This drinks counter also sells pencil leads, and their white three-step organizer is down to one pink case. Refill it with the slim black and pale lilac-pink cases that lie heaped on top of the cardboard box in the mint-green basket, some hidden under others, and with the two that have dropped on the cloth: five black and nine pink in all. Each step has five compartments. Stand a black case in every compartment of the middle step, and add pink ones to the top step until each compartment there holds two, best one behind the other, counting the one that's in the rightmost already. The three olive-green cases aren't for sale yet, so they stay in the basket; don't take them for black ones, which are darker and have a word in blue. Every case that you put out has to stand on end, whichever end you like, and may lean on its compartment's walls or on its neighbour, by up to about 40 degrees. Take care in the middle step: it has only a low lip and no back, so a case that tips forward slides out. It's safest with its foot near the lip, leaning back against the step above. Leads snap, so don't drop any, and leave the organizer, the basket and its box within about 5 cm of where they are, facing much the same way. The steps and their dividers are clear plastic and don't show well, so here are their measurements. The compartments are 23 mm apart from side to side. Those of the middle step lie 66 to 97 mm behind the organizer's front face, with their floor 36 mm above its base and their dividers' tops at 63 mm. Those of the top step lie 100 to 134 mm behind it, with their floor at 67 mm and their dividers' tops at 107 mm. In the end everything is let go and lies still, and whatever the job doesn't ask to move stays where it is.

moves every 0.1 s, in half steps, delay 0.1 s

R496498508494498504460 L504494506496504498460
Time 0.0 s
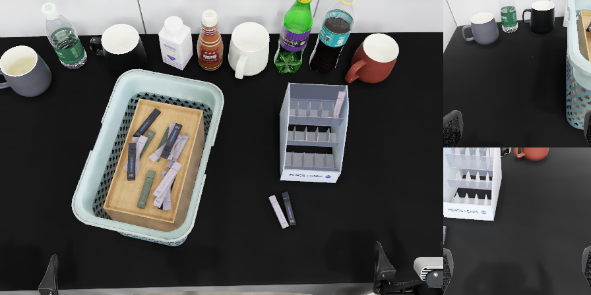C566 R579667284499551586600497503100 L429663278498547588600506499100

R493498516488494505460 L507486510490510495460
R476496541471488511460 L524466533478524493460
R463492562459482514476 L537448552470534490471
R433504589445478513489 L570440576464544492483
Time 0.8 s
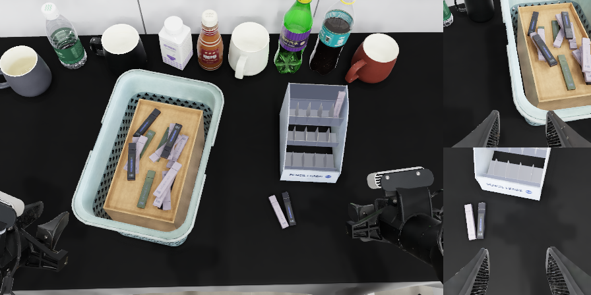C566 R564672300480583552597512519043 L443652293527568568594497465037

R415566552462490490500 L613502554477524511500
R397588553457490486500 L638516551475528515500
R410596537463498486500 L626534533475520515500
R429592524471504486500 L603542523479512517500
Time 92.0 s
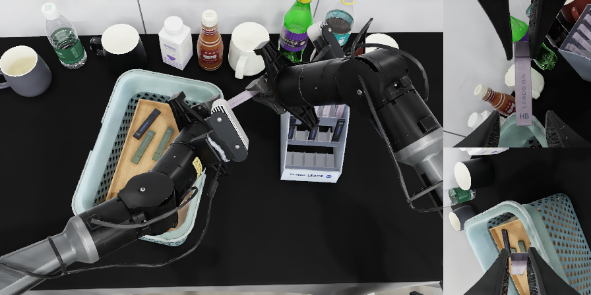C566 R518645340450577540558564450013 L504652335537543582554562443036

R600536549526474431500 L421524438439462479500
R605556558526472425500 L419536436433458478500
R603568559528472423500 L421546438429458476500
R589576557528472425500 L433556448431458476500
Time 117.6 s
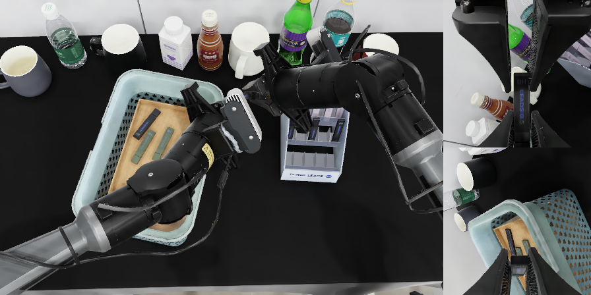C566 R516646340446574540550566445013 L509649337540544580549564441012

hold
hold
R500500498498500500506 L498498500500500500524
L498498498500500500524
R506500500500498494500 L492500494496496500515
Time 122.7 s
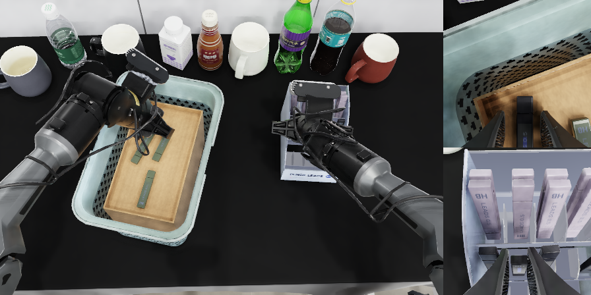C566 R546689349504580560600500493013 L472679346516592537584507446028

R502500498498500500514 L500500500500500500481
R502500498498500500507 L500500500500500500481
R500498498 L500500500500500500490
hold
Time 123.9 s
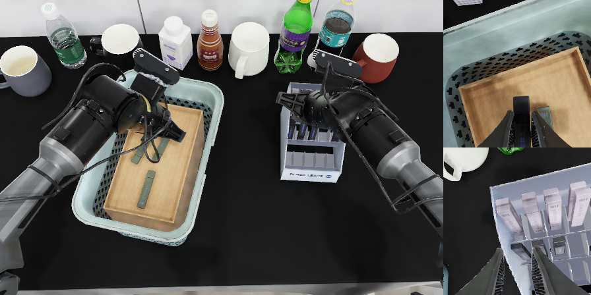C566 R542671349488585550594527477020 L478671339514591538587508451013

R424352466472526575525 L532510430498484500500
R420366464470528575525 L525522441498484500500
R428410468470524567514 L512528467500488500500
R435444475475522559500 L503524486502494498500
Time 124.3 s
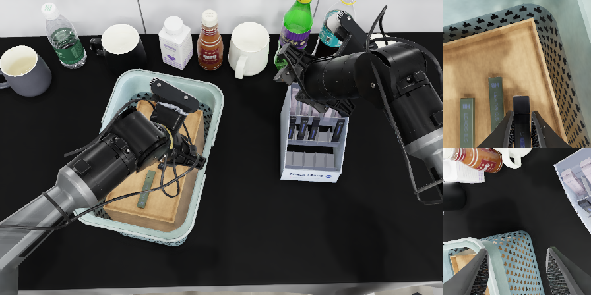C566 R531648345462582543571556457044 L484674328510592538590508457012

R453472482482514541500 L498516498
R467484488488510529500 L500510502
R480488495495506518500
R490488497499502512500 L498494502
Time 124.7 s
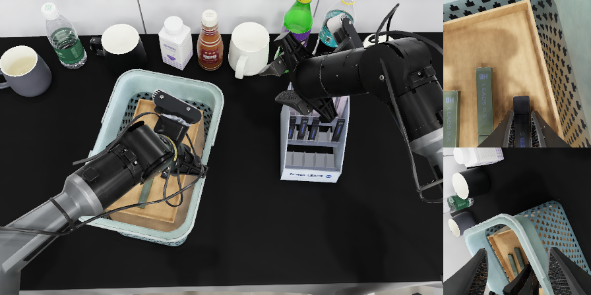C566 R524644342449577539554564445045 L484679327510592538591508458012

R494486498502500508500 L498494500
R496486498504500506500 L496494500
R494486498 L496494500
R494486498 L496494500
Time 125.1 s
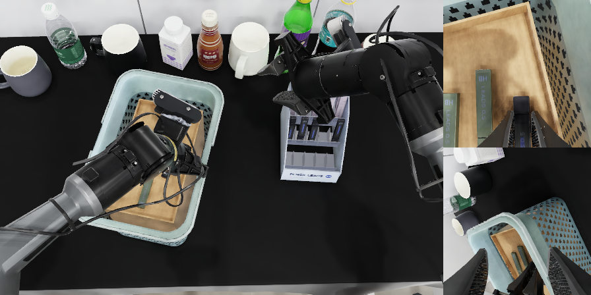C566 R524644342447576538551564443045 L484679327510592539591508459012

R496486496 L496494500
R496490496 L498496500
R498496496 L498496502
hold
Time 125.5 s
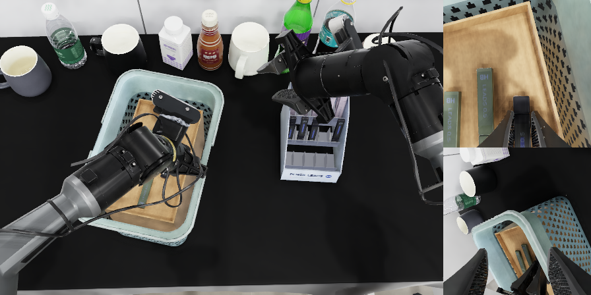C566 R523643342446574540550566444045 L484678327510591539591508459012

hold
hold
hold
L500500500500500500514
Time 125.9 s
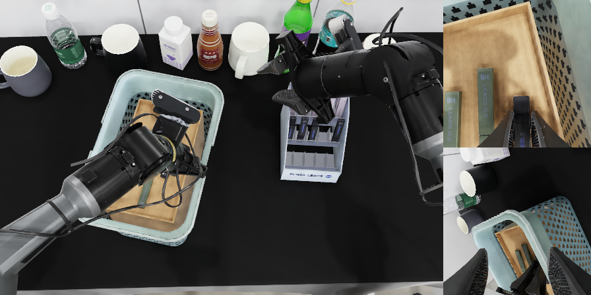C566 R523643342446574540550566444045 L484678327510591539591508459012

L500498500500500500512
L500500500500500500507
hold
hold
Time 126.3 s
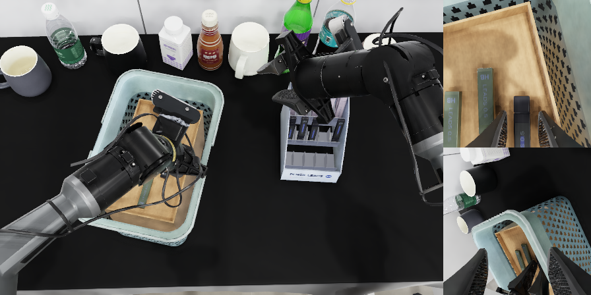C566 R523643342446574540550566444045 L484678327510591539591508459024

hold
L500488500
L500476500
L491464480500502498500
L482458459500502494500
L473458437500502492512
L470468422498502492512
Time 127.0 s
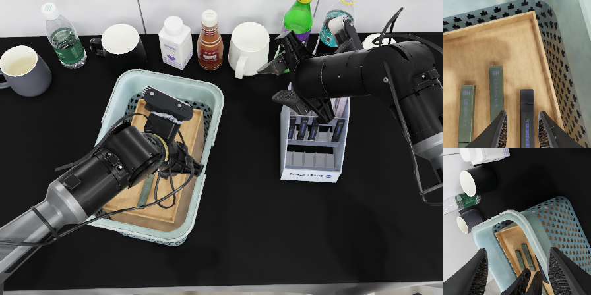C566 R523643342446574540550566444045 L483673326512590542591507459024

L477488433496500492507
L485502451496498492500
L493510472496498496500
L503510484
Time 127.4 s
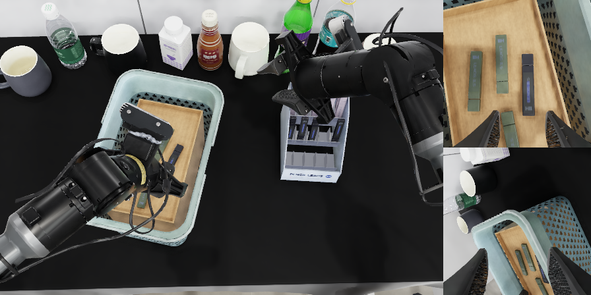C566 R523643342446574540550566444045 L477668316516589543591503459036

L508506492
L508504492
L508504492
L508504492
L506504494
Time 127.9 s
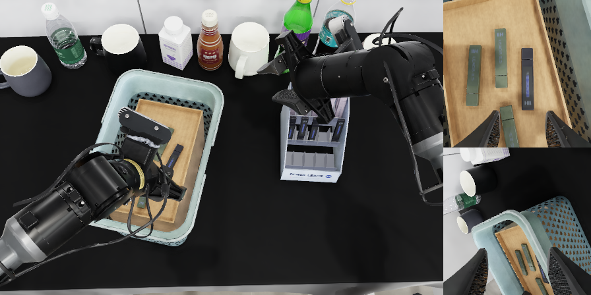C566 R523643342446574540550566444045 L477669315516589543591503459036

L504502498
hold
hold
hold
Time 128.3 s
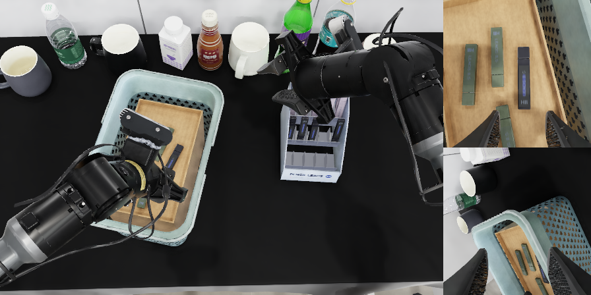C566 R523643342446574540550566444045 L478669314517589542591502459036

hold
L507504512496500502490
L513508525492498504490
L520524541486498507494
L520538547479498511500
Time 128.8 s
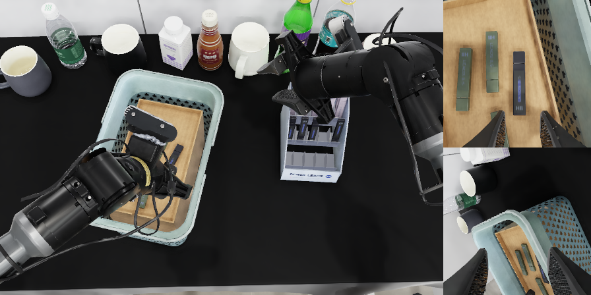C566 R523643342446574540550566444045 L480670316517590540591501460027

L510544533483498509500
L501540516490500505500
L496532506
L496528504
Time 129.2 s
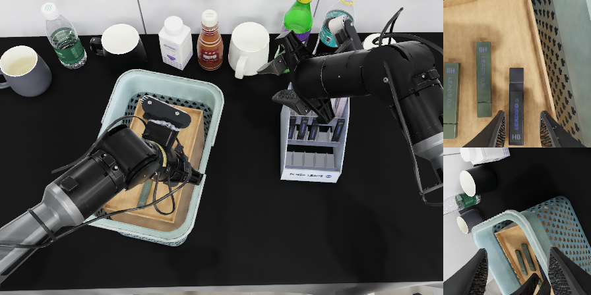C566 R523643342446574540550566444045 L483676321514593534592500460027

L496522504
L496516504
L494510506
L494508506
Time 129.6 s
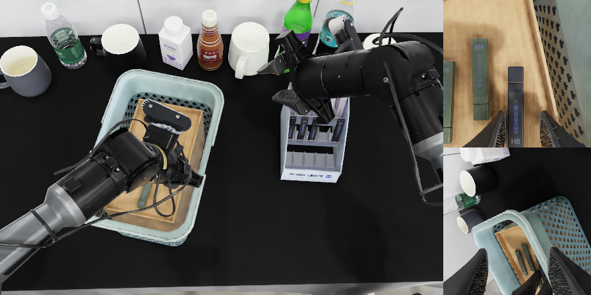C566 R523643342446574540550566444045 L483678321514593533592500460027

L494508504
L496508504
L496506502
L498504502
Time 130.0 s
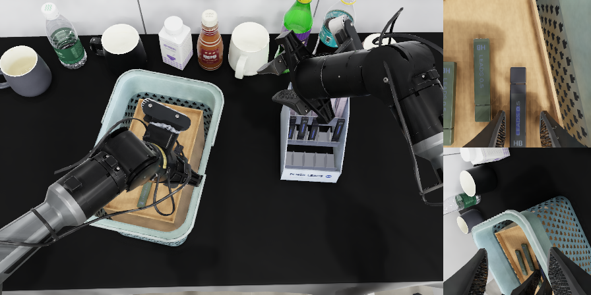C566 R523643342446574540550566444045 L482678321514593533592500460027

hold
hold
hold
hold
L498500500500500500482
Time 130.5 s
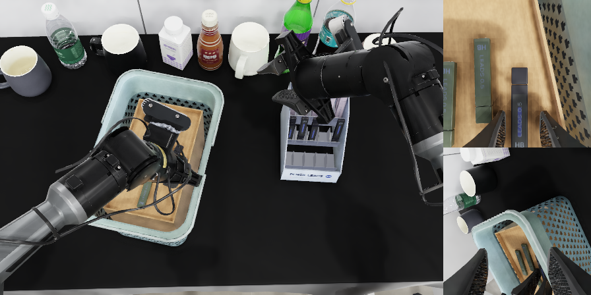C566 R523643342446574540550566444045 L482679321513594533592501460027

L500500500500500500482
L500500500500500500491
hold
hold
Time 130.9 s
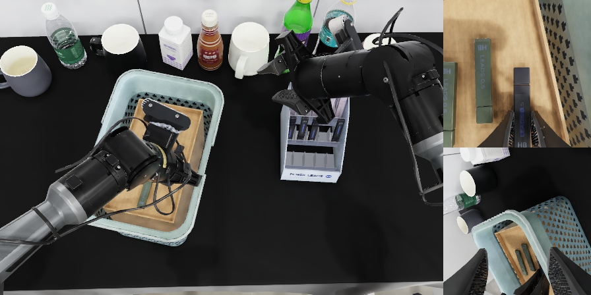C566 R523643342446574540550566444045 L482679321513594533592501460012

hold
L500500500500500500505
hold
L500486500
L500472500
L504450502516510505500
L508434506530518510500
L525418519549532515500
L542406534563540519500
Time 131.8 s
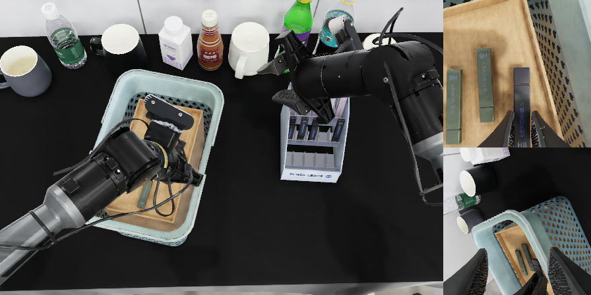C566 R523643342446574540550566444045 L483675321513592536590504457012

L566402549571546520500
L583402556575548518500
L591410559575550518500
L595422557573548518500
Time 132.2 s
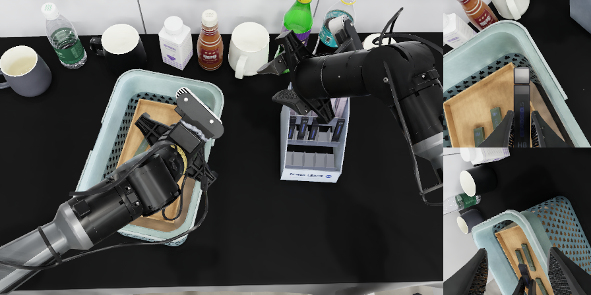C566 R523643342446574540550566444045 L493661329516574566573536442012

L584436546563544517500
L570446534555538513500
R490504497 L549462519540526508500
R482506495 L532476510528518505500
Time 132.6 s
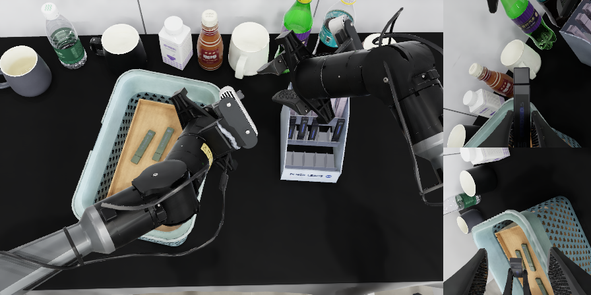C566 R523643342446574540550566444045 L505652337528551581554562443012

R472512491 L520488503516510503500
R468516490 L512492499508506500500
R470518490 L508494496
R476514493 L506494496
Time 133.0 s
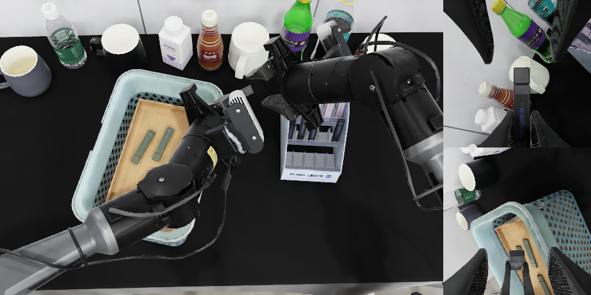C566 R518644340445574539550567445045 L507651338531545584549568445012

R486510497 L506494496
R494506500 L506496496
R500504502 L504496496
R502504502 L502496498
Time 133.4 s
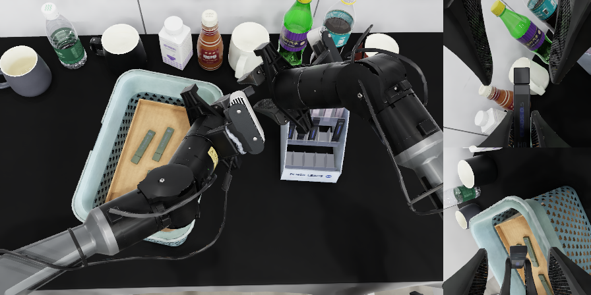C566 R516646339445574539550567445045 L508650338532544584549568445012

R502504502
R502504502
R502504502
hold
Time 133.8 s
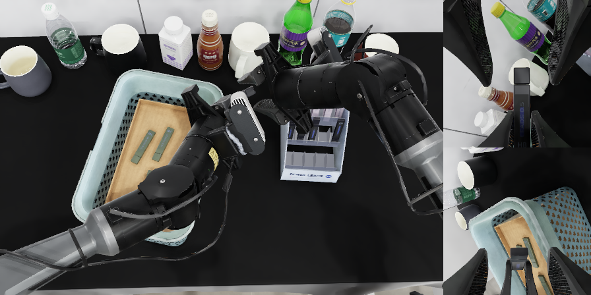C566 R516646339446574540550567444045 L508650338532544584549568445012

hold
hold
hold
R498500500498500500464
R500500500498500500464
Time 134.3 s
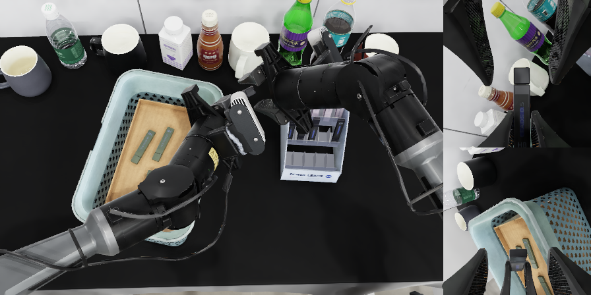C566 R516646340446574540550566444045 L508650338532544584549568445012

R500500500500500500478
hold
hold
hold
R500502500500500498506 L500498500500500498517
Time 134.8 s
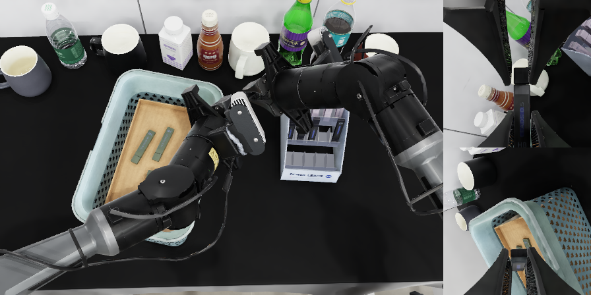C566 R516646340446574540550566444012 L508650338532544584549568445012

L500498500500500498517
R508500502502496494500 L494498496498498496511
R516496505503494488500 L488500491494496494500
R544502510512488471500 L473498479487494487500
